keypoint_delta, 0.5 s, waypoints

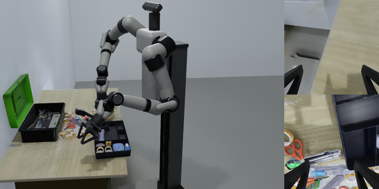R -235 752 1741, 1 100 -1, -5 -1 -100, 66. L -277 688 1294, -64 67 -38, -36 18 92, 89. Base. Camera 836, 0 34 94, 100 0 0

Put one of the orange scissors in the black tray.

R490509584452499500538502508 L500500500500500500500500500 B500500500
